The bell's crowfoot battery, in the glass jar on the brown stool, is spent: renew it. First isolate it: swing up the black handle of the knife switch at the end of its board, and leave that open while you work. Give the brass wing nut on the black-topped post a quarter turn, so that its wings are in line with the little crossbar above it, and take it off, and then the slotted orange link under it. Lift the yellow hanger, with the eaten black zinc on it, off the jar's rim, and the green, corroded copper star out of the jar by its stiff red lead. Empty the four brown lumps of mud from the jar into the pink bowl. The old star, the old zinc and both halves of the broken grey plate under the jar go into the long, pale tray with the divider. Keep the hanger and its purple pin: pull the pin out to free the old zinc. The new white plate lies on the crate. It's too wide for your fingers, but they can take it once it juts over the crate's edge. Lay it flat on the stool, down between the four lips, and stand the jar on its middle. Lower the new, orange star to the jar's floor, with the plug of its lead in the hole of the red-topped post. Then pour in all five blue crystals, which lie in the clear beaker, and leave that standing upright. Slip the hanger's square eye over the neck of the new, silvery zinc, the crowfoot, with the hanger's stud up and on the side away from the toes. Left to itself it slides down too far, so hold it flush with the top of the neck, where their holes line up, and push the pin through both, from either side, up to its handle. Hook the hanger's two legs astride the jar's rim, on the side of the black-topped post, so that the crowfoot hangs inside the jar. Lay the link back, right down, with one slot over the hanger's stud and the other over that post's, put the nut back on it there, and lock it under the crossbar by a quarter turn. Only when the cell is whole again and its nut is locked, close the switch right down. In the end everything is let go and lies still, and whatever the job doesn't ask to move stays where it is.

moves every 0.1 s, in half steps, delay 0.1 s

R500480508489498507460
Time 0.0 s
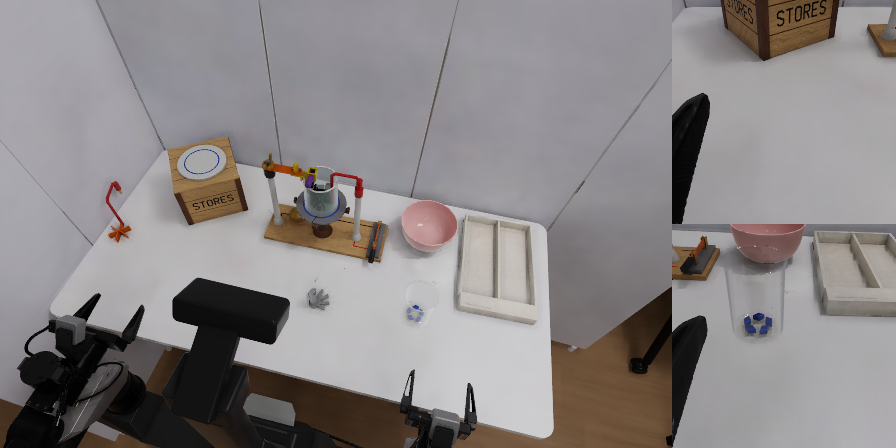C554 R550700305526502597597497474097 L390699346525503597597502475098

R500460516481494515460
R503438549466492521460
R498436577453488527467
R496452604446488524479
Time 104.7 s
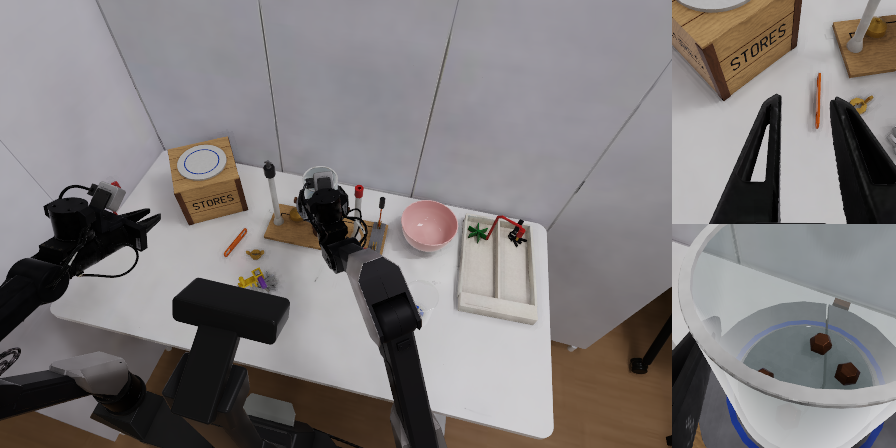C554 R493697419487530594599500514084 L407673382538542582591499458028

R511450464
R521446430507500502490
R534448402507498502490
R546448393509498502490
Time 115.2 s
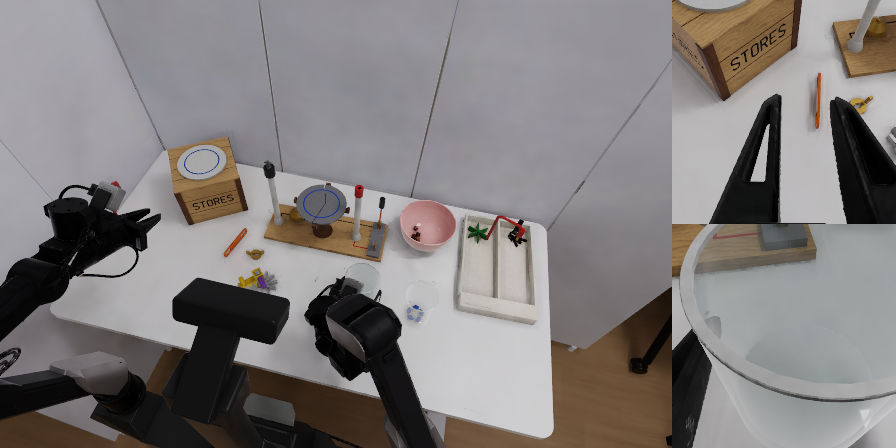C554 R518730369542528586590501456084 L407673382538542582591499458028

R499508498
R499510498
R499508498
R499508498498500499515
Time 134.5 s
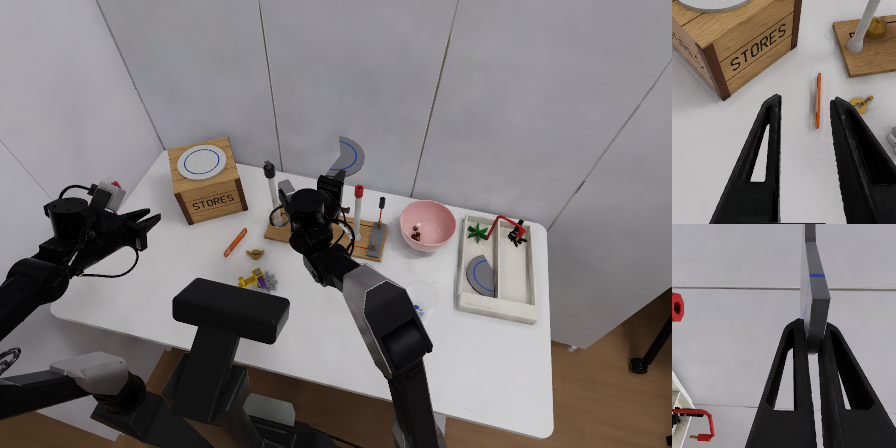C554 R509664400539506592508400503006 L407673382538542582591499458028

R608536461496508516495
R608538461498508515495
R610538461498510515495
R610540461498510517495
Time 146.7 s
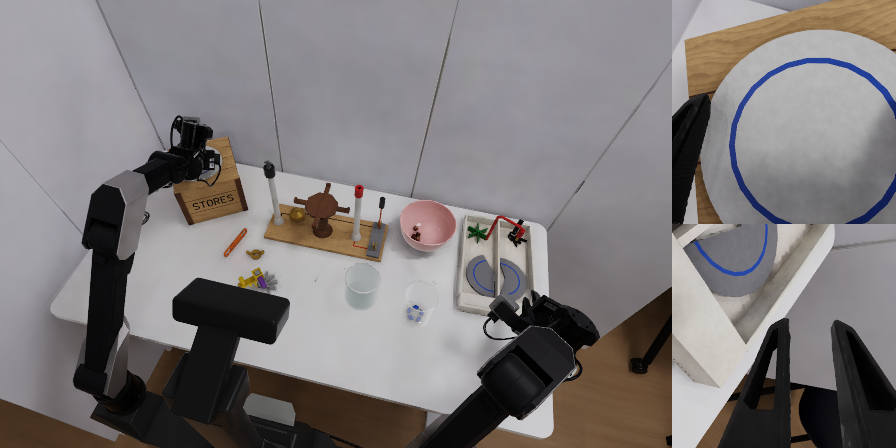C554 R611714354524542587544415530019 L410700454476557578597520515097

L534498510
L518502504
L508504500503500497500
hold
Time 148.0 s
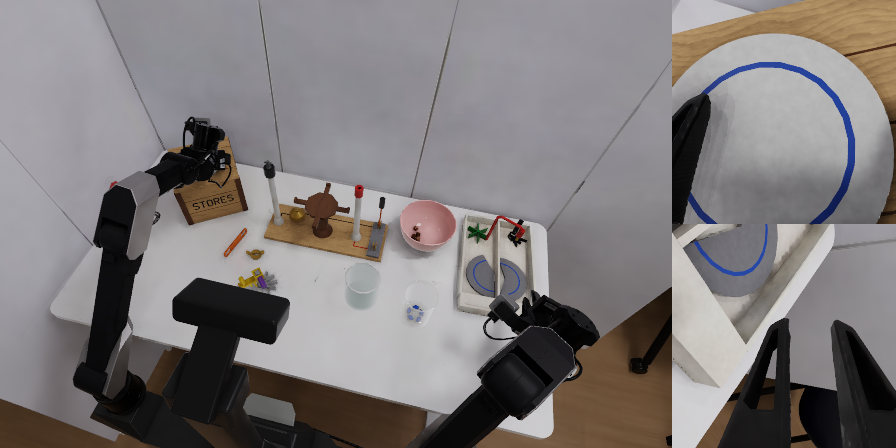C554 R611714354524542587544415530019 L414702454478556580597518514097

L467498492
L463500493
L461500494
L459500494
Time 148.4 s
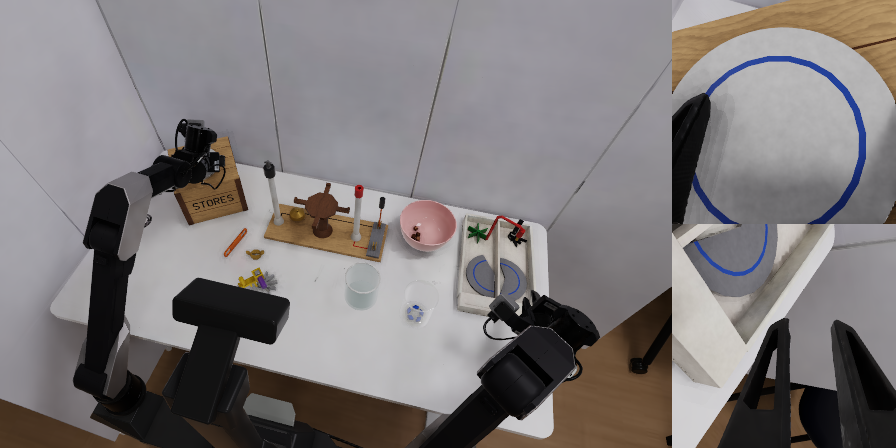C554 R611714354524542587544415530019 L410702453479556580598517513098

L461500492
L459500492501494502500
L461500492
L470500496
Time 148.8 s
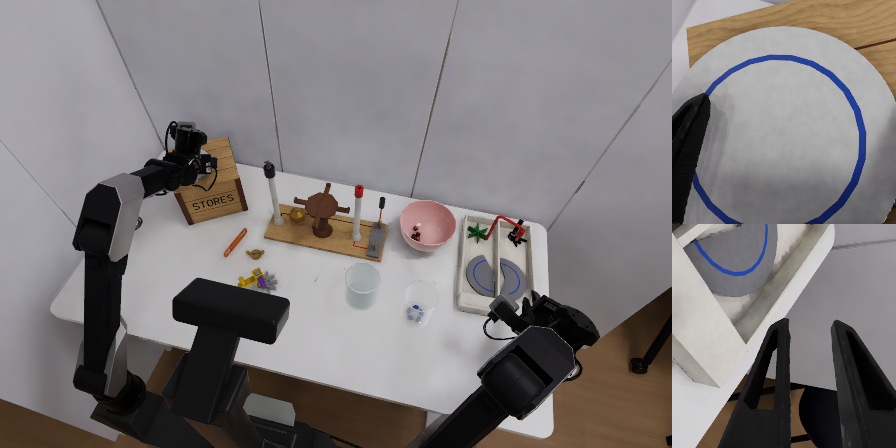C554 R611714354524542587544415530019 L405702451479556580597517514098

L479500499
L486500502
L488500501
L490500501
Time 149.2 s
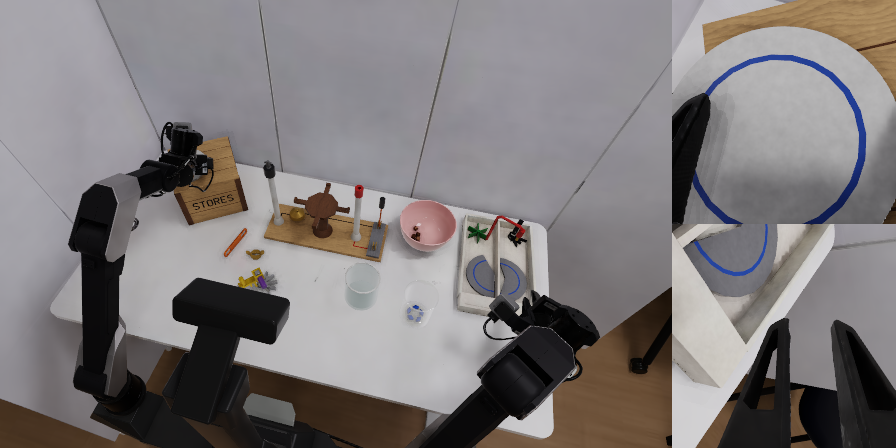C554 R611714354524542587544415530019 L403702451478556580597518515098

L494500502
L496500501
hold
hold
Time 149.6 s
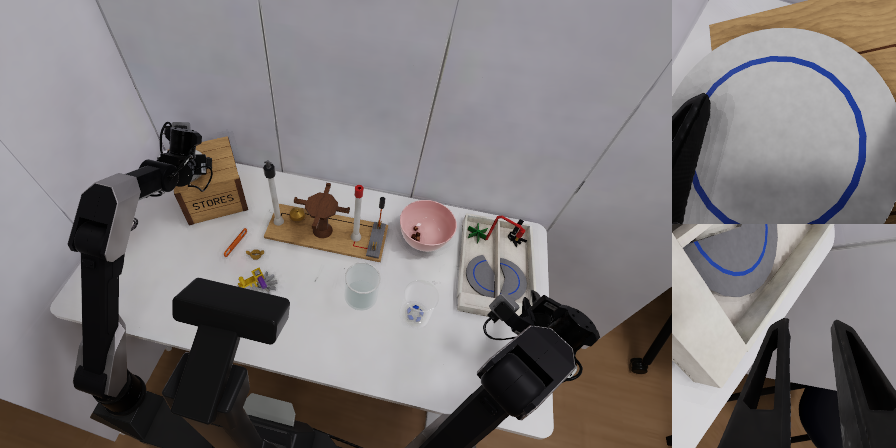C554 R611714354524542587544415530019 L402702451477556580597518515098

hold
L507498502
L516494504
L520492505
L522490507
L520476505
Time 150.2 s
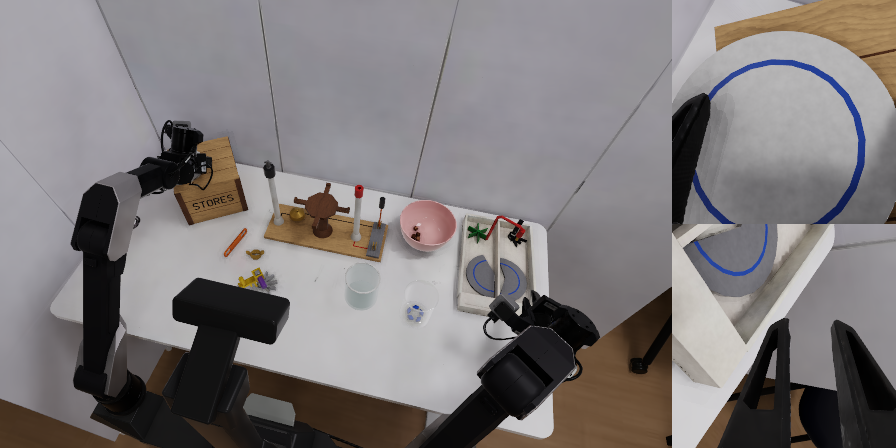C554 R611714354524542587544415530019 L402702451475557578596520517098

L519460503503504497500
L517452502505504497500
L516444504507504496500
L503458510506518498460
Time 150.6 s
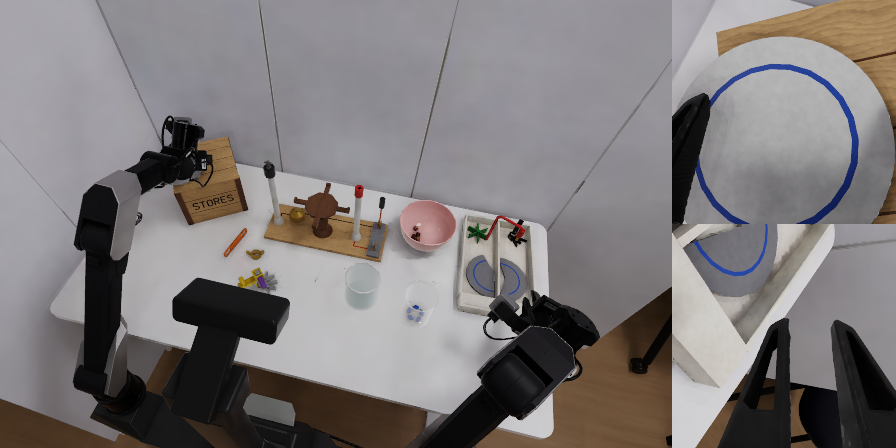C554 R611714354524542587544415530019 L403698451474558577596521516098

L491470515506530500460
L466472513510544508460
L460460513516558514471
L455446503525558518483
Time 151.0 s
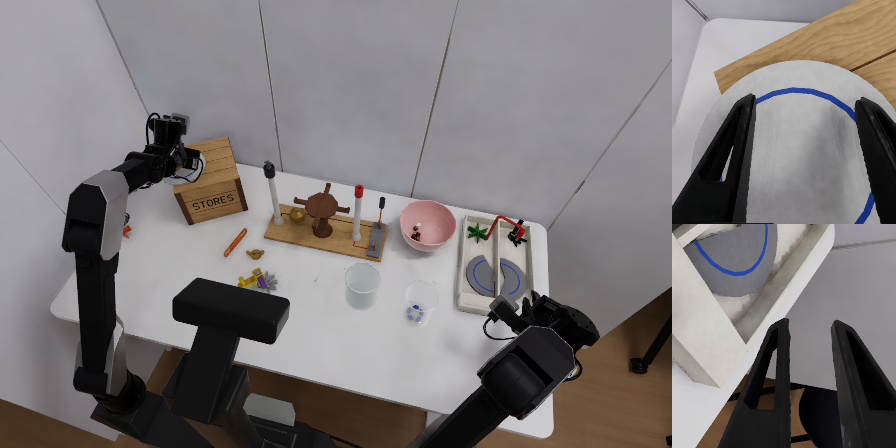C554 R611714354524542587544415530019 L400697454494557582596527488047

L457442495530556521494
L462442483535552524500
L463438477538548525500
L468438465541546529500
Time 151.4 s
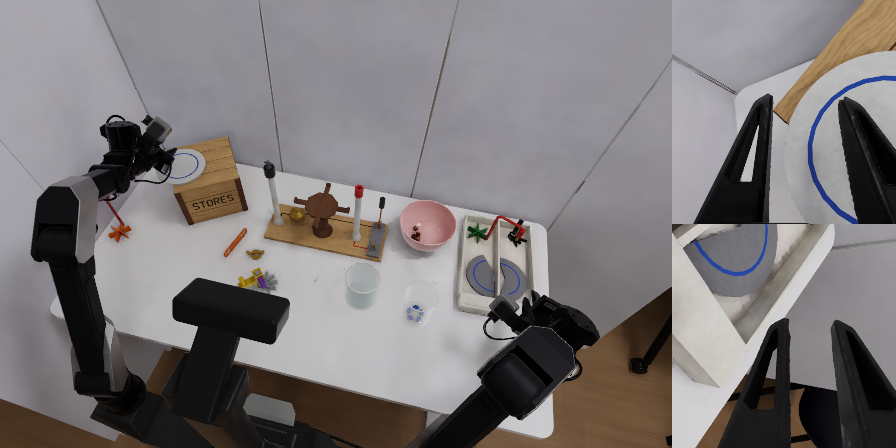C554 R611714354524542587544415530019 L392690452521543588577548458036

L468436459545544531500
L476444446547540535500
L480450439549536537500
L485458434549534537500
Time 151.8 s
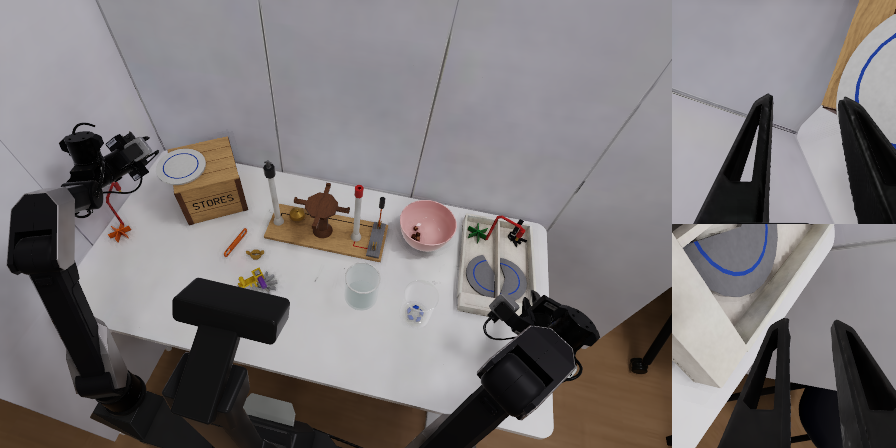C554 R611714354524542587544415530019 L387683444541526588547576456036

L485464434551532536500
L484480438549532537500
L483494444548534539500
L484530471542528532500
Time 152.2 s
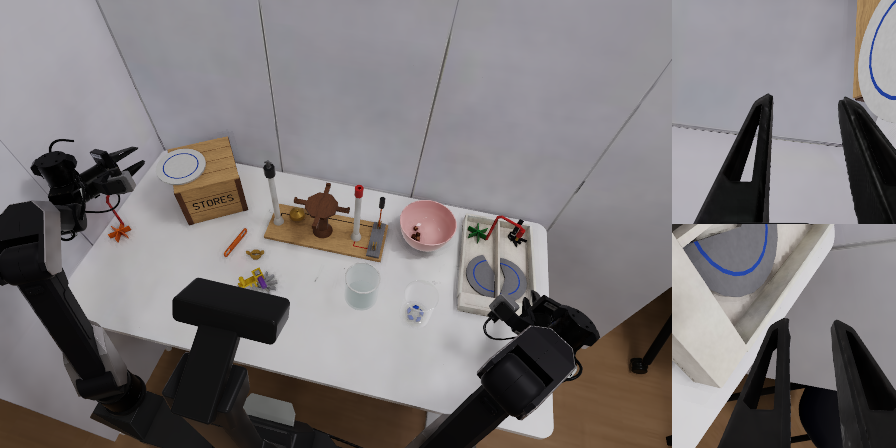C554 R611714354524542587544415530019 L383680431557511581514596477036

L485562498533522524500
L499598519516514512500
L508604529505506503500
L516582521
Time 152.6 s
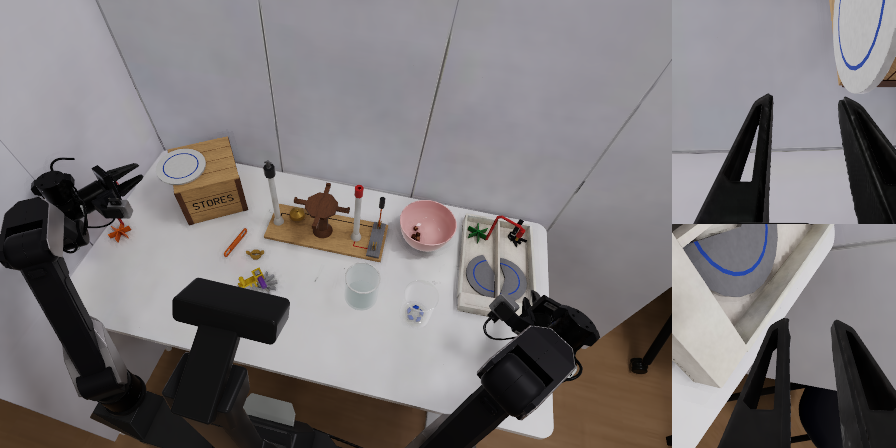C554 R611714354524542587544415530019 L380697432565506576498600494036

L518560514
L514522507504504501500
L513496501505504503500
L512482499507504502500
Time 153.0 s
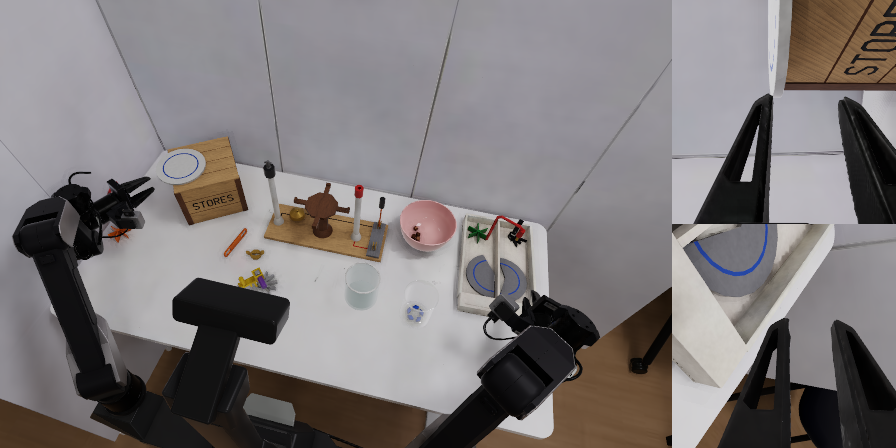C554 R611714354524542587544415530019 L381707434565507576498600492036

L512480499506504500500
L512482499506504500500
L510482499507502502500
L508486498
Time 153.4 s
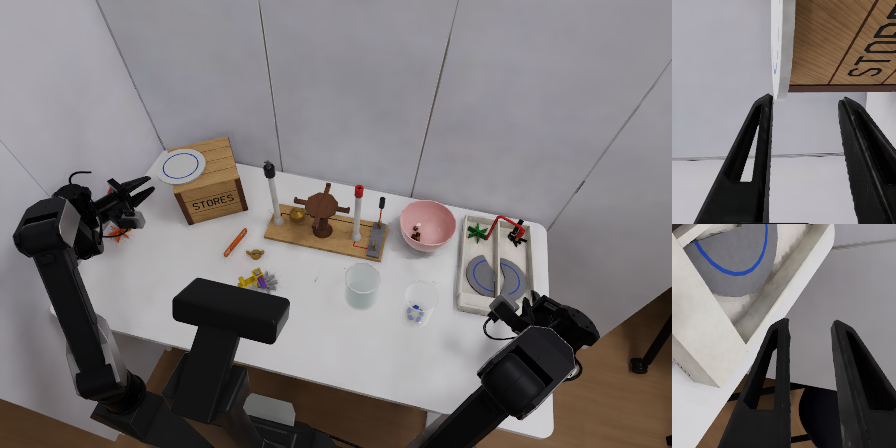C554 R611714354524542587544415530019 L381706434565506575498600494036

L504490499
L502496499
hold
hold
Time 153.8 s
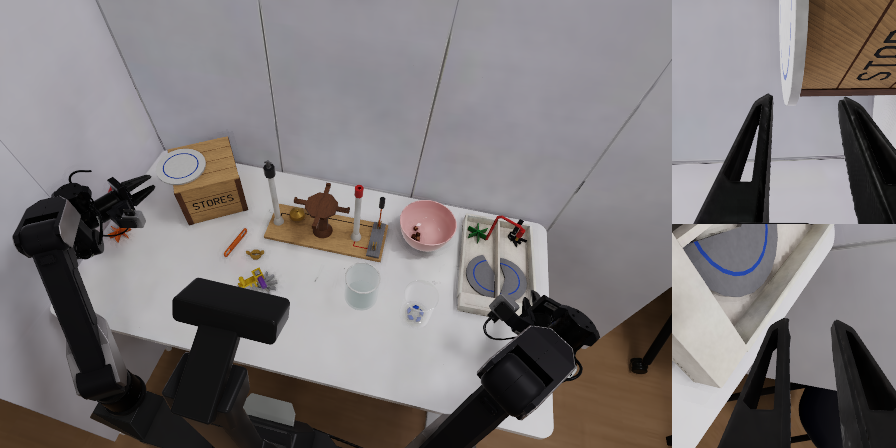C554 R611714354524542587544415530019 L382705434566506575497600495036

L507496511
L513492519
L519492524
L519496524
L519500526
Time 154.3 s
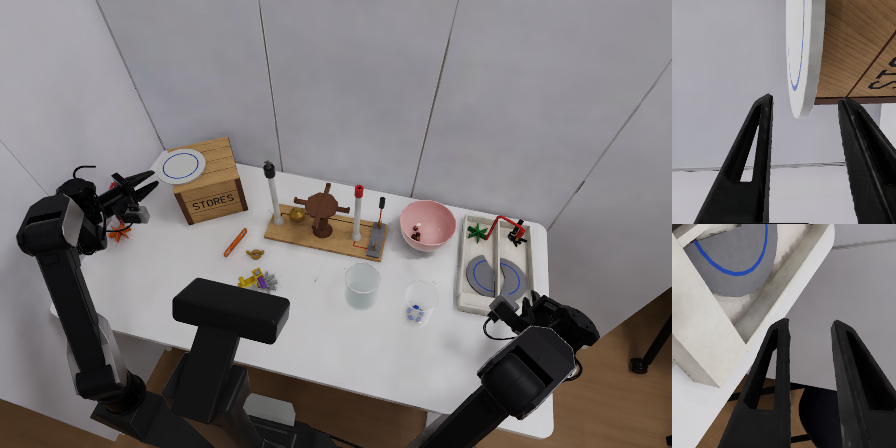C554 R611714354524542587544415530019 L385703438566505575497600496036

L519504526
L512504515
L506502507
L499502502500500500464
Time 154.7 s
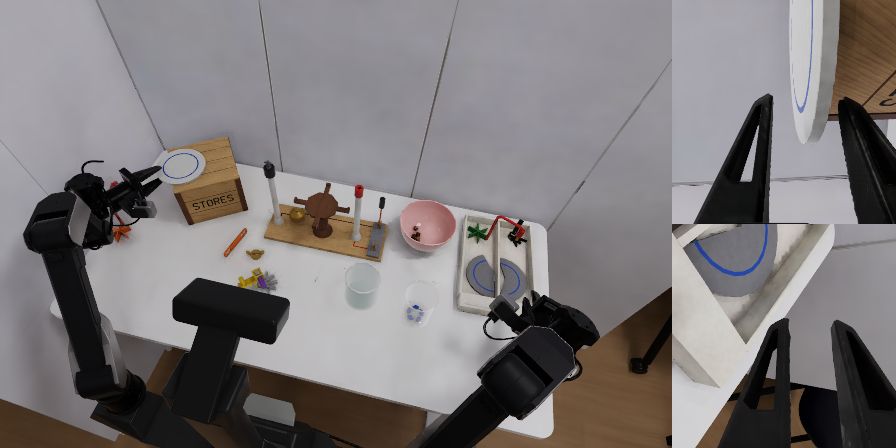C554 R611714354524542587544415530019 L388703441566505575496600496036

L499502502500500500464
L499502502500500500479
L498502501500500500494
L498502501499500498494
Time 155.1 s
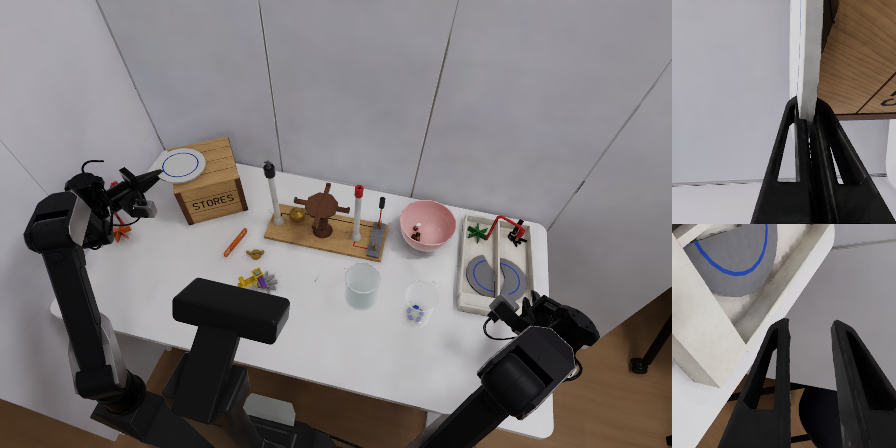C554 R611714354524542587544415530019 L388703441566505575496600496006

L498502501499500498494
hold
hold
hold
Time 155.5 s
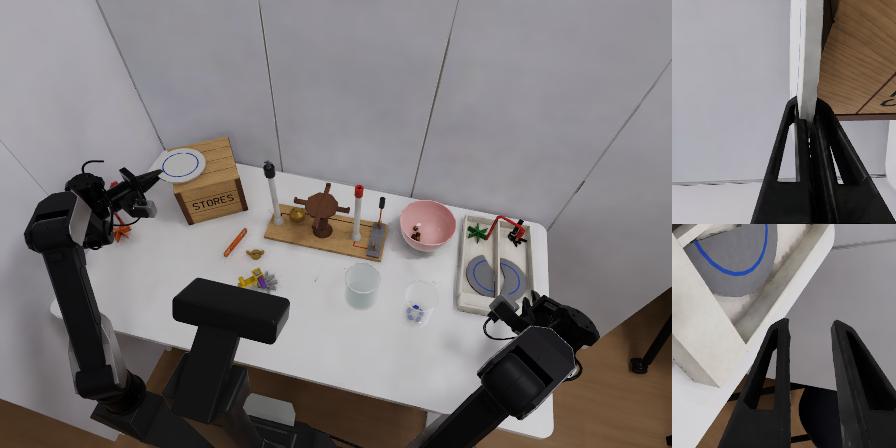C554 R611714354524542587544415530019 L388703441566505575497600496006

hold
L498476501
L496452499
L521446476502496501494
L544442455507492502494
L572462429505492503494
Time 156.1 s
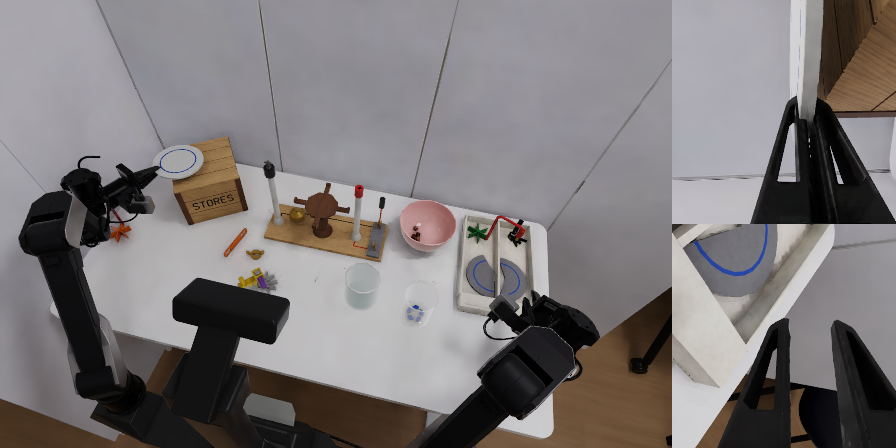C554 R611714354524542587544415530019 L390697438563506577497600494006

L584476418505492503494
L589486413503492503494
L589486413503490503494
L588484411505492503494
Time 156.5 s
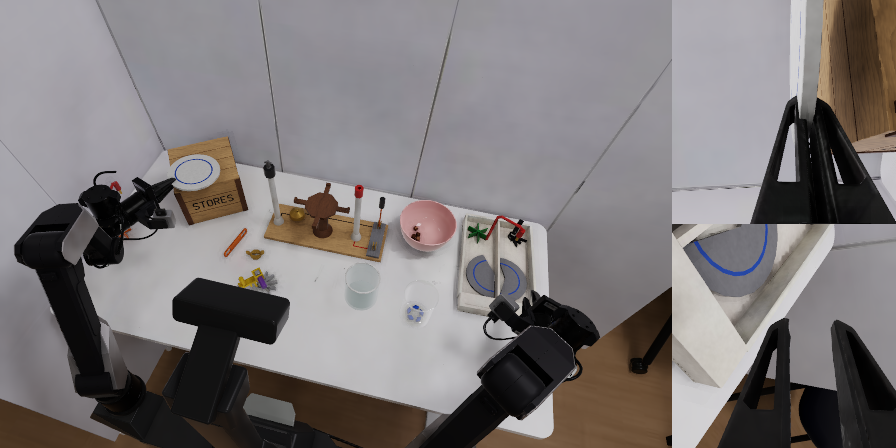C554 R611714354524542587544415530019 L405696423555508583496600494006

L590482408506492500494
L588484409506492500494
L590486408504494501494
L590486410504494501494
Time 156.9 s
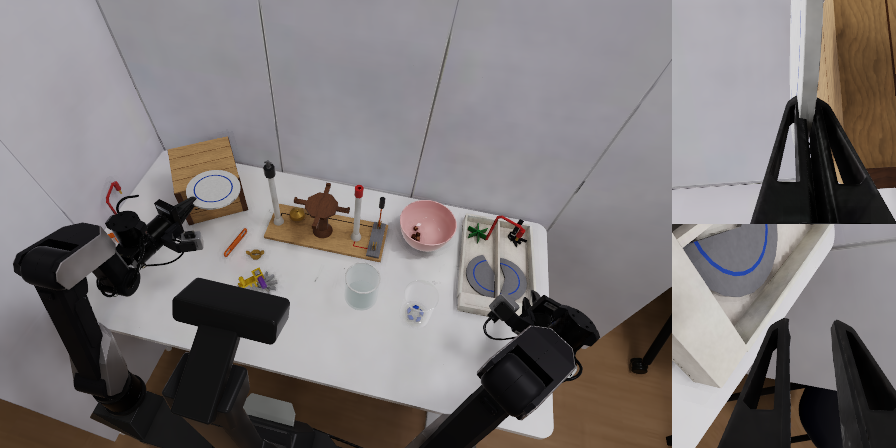C554 R611714354524542587544415530019 L419695409548507587495600495006

L592484410504494501494
L595484411506496500494
L597484413506496498494
L605488427503496497494
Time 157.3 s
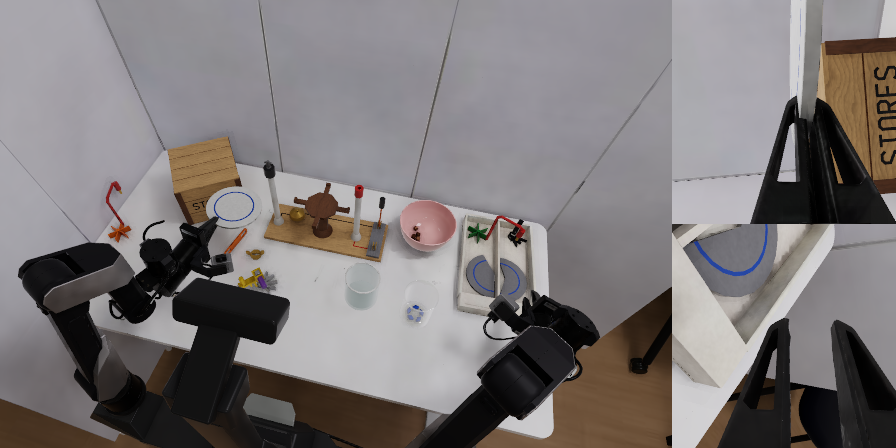C554 R611714354524542587544415530019 L437694391538507592493600496006

L615492443503498497494
L620498483505500497494
L620504514505500495494
L602510550502496493494
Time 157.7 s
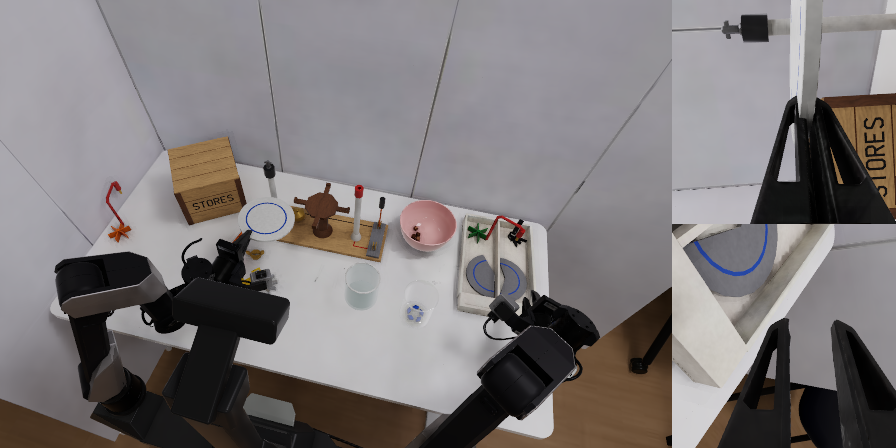C554 R611714354524542587544415530019 L456694386536505593494600497006

L590508567504498493494
L582508578504498493494
L580506583504498491494
L570512569504498493494
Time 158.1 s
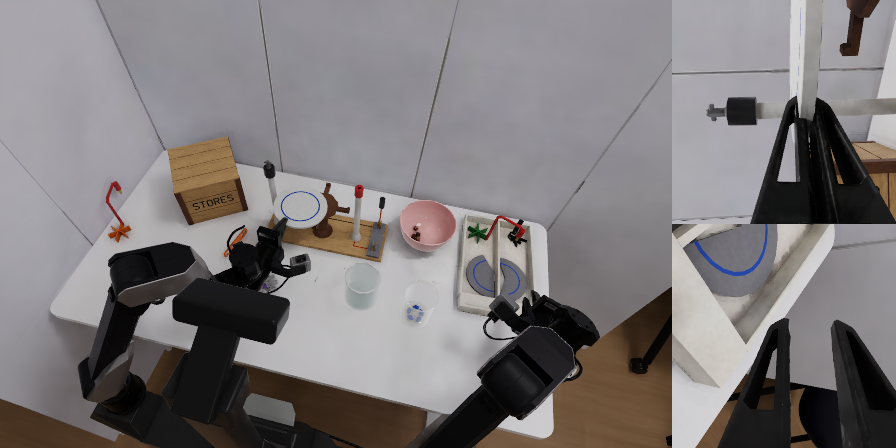C554 R611714354524542587543415530019 L477699401535503594496600498006

L556516558504498493494
L531526531
L507530513
L499516502
